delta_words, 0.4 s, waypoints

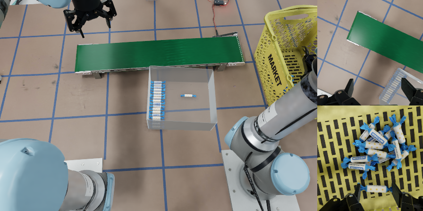R 661 863 475, 0 100 0, 7 0 100, 61. L -210 554 503, -5 100 -2, 88 5 48, 89. Camera 897, -1 92 39, 100 1 0

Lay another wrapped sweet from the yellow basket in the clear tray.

R left 4 up 106 away 19 cw 26 close 40
